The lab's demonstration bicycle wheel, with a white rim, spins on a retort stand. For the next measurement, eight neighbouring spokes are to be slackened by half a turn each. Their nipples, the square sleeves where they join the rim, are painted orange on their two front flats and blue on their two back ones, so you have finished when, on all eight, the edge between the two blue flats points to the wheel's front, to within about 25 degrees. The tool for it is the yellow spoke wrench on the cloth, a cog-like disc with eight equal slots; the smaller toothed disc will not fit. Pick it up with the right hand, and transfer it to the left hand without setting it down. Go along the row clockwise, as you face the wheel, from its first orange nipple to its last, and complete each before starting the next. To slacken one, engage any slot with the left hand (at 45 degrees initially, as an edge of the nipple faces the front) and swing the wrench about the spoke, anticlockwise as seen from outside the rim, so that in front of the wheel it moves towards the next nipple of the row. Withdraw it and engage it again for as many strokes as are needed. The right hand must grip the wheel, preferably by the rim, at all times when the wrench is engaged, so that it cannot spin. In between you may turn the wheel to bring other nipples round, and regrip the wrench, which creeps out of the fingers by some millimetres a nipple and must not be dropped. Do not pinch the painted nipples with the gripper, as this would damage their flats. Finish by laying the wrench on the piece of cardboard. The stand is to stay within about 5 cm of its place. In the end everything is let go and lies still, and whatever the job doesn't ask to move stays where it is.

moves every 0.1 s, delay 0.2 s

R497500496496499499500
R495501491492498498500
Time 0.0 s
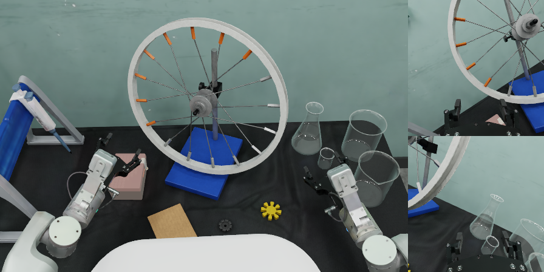C548 R564692401477509597589462525070e597670260 L449682410534502594586540468070e403668273

R491500486488496496500
R490502483485495494500
R488500484485495494500
R488502485485495495500
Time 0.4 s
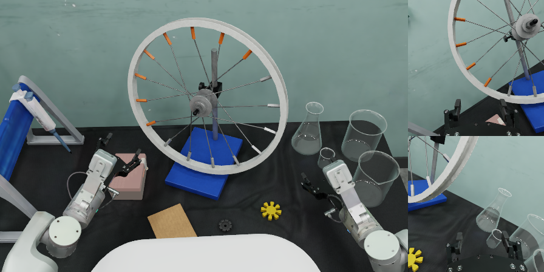C548 R561694396474527593586462535070e601667259 L449682410534502594586540468070e403668273

R487502487485495495500
R488503489484495494500
R487502491484495494500
R488502492485495495500
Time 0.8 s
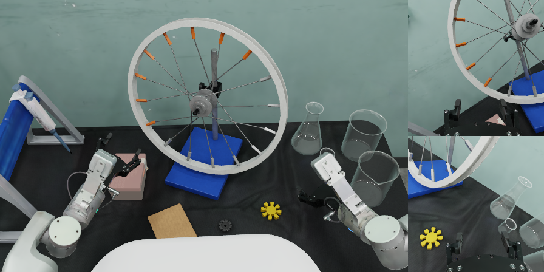C548 R556697390471551581580466550070e605663262 L449682410534502594586540468070e403668273

R488503493485495495500
R489505493485495495500
R490505496485495494500
R489506496485495494500
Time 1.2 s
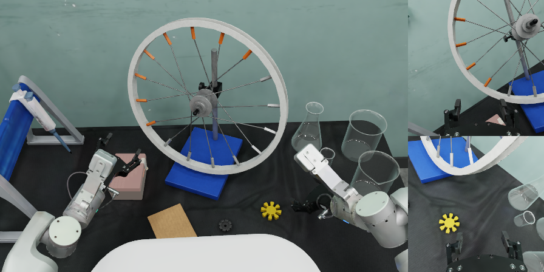C548 R552700385471570565573473562070e606659271 L449682410534502594586540468070e403668273

R488505497485495495500
R488506498484495495500
R489507499484495494500
R490505500486495494500
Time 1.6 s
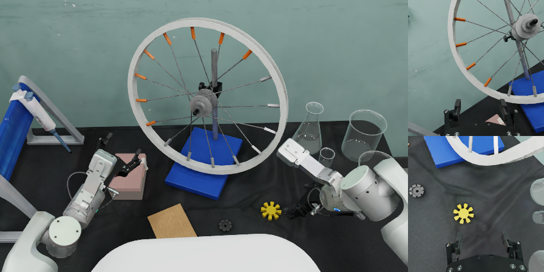C548 R547705382473586544567484573070e604653283 L449682410534502594586540468070e403668273

R494502502492497496500
R495502502494498497500
R495505499492498497500
R494505499492498497500
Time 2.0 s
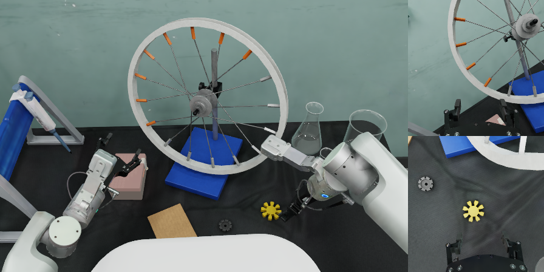C548 R544707381477593529562491578070e600646294 L449682410534502594586540468070e403668273

R496503501493498497500
R496504500493498497500e491484517
R496504500493498497500
R497503501495498497500
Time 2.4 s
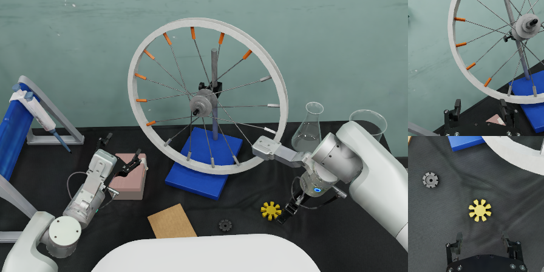C548 R542710379480596517560498580070e596642300 L449682410534502594586540468070e403668273

R498501502
hold
hold
hold
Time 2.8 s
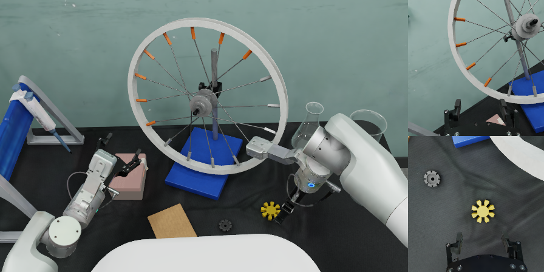C548 R541710380482598513558500581070e593639304 L449682410534502594586540468070e403668273

R495503504501500501500
R491506509502500503500
R488511511502500504500
R489513510501501503500
R491509505
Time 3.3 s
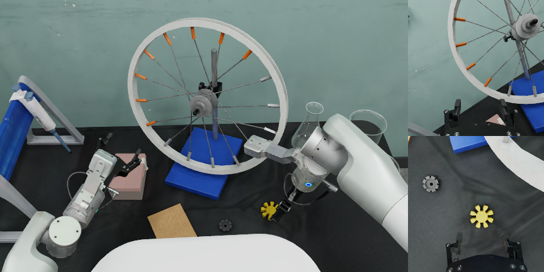C548 R539712383479597515558500582070e591641304 L449682410534502594586540468070e403668273

R493508503500500502500
R495508504
R496510503501500501500
R496508502
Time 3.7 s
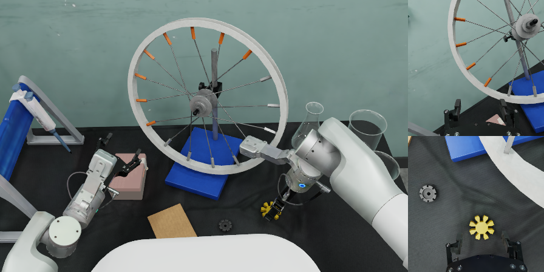C548 R536716385478596515558500581070e588643305 L449682410534502594586540468070e403668273

R497506501
R498506501
R499507501
R499508500
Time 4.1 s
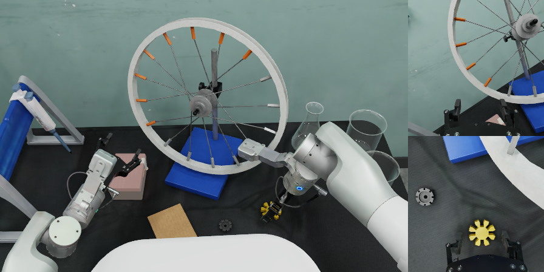C548 R535719386477596516558500582070e587644305 L449682410534502594586540468070e403668273

R500505500500501501465
R499501500500501501465
R500500500500500501475e502496501
R500500500500500500487
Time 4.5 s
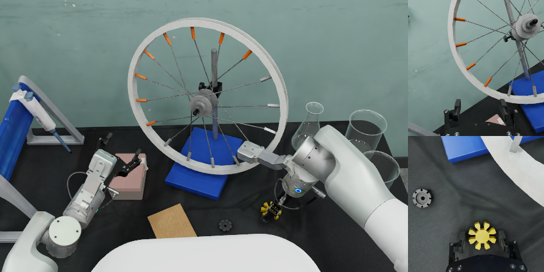C548 R535721386477596517558500581049e586645305 L449682410534502594586540468070e403668273

R503500501500500499487
R502500500500501500487
hold
hold
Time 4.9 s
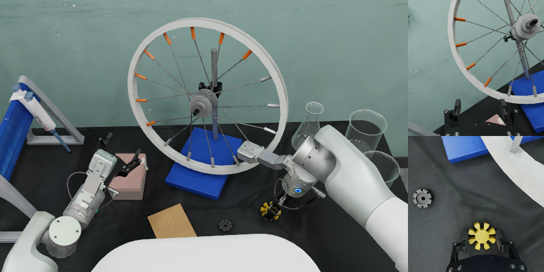C548 R535721386476596516558500581049e586644305 L449682410534502594586540468070e403668273

hold
hold
hold
R496491494500503502490 L502498493500501497460
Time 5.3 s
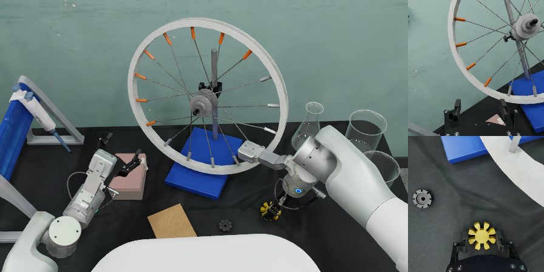C548 R535721386476596517559501581049e587644305 L449682410534502594586540468070e403668273

R492481487500506505490 L503497487499501494460
R488473485500509509490 L505495480499502492465
R487471484500511510490 L507494477499502490484
R489478488500509508490 L505496482500502492494
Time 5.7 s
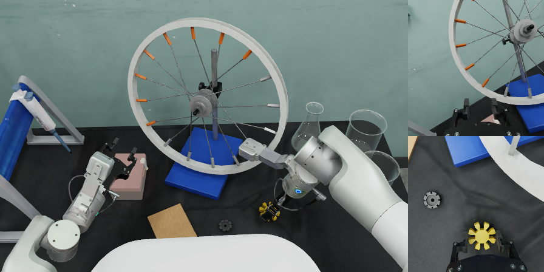C548 R532714382472594518565505576049e590646302 L450681406536500593588533466031e402669270

R486478489500509509490 L506495480500502492500
R488474490501512510490 L508493476499502489500
R487468491501515511490 L512492474499503487500
R486468491500516512490e512506484 L512493475499503487500
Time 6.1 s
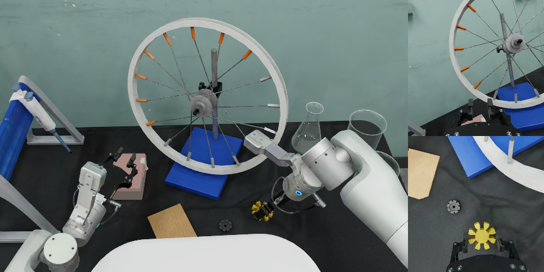C548 R527705377462590523574515566049e596648297 L453679397538496592591521464026e401669263

R484471492500515513490 L513493476499503488500
R484474494501514513490 L514493476499503488500
R483477495500514513490 L515493477499502487500
R481477496500514513490e508500492 L516493478499502487500
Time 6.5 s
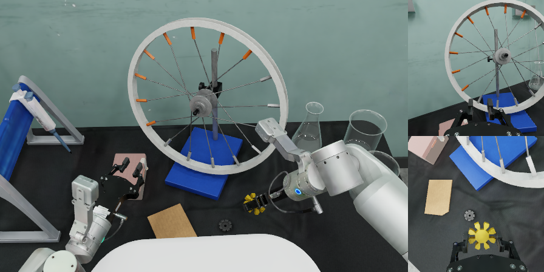C548 R522692375454583532583528548049e600649292 L459676388541490591591504460026e402671256

R481477498500514513490e511494494 L517493479499503487500
R488478499501514510490 L518492480499503487500
R486478500501514511490 L519493481498503487500
R483478499500514512490 L521493481498503487500
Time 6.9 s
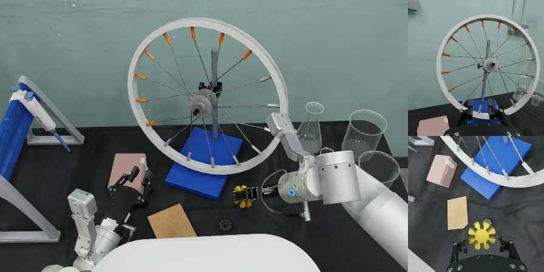C548 R515683374448574542585543530049e601652288 L465673381541483590589487457026e404673251

R482478500500514513490 L522493483499503487500
R481478500500513513490 L523493484499503487500
R482480500500513513490 L523493485499503487500
R482480501500513513490 L524492485499503487500
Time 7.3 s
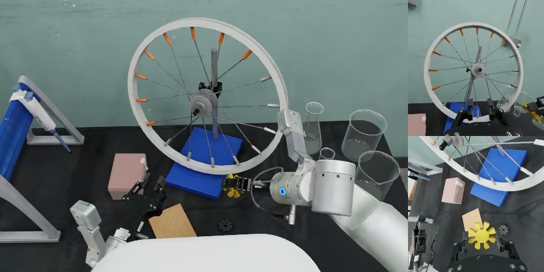C548 R509674375446565553581558512049e599656286 L474670374541477588584471454026e409675247

R482480501500514512490 L525492486499503487500
R483480502500513512490 L525493488499503487500
R487486500501507508490 L516495493499502492500
R491490501500507507490 L513497495499501493500
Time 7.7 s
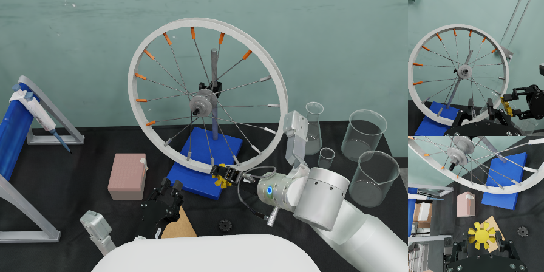C548 R503667376447556564571571496049e594661285 L483667369540471587575456451026e415678245

R492490502500508507490 L513496495499501493500
R489489501500506507490 L514496495499501493500
R491491501500505505490 L511496496500501495500
R494493501501504504490 L508497497500501496500
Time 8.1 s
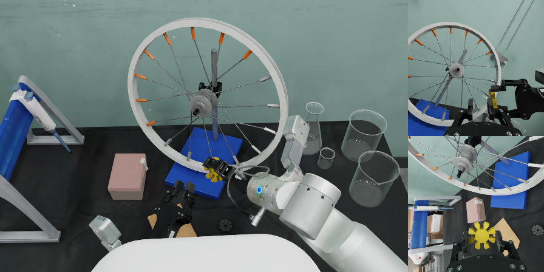C548 R500663376449552568564576489049e590664285 L488666368539468587570449450026e419680245

R495494500501503503490e499499503 L506498498500501497500
R495495500500503503490e500498504 L506498499500500497500
R496493501500503503490 L507497498500500497500
R496493502500503503490 L508497498500501496500
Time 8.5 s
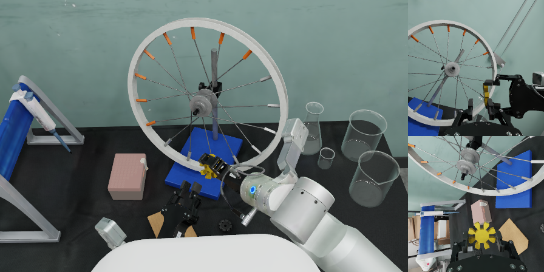C548 R499661377451550571559579486049e587665286 L491665367538467586567446450026e422681245

R495495501501502502490 L506498499500501497500
R497497500 L503499500
R498498499
R499498500
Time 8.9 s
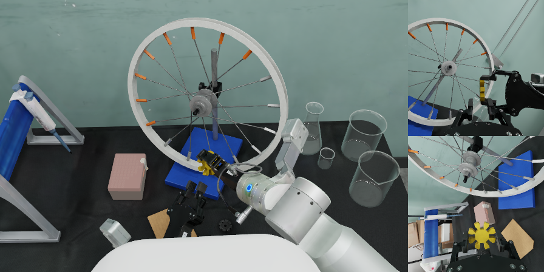C548 R498660377452549573557581484049e586665286 L494665366538466586565444449026e423682245

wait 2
L502498502502502499500
L503497505504505499500
L505496510505507499500
L505495513506507499500
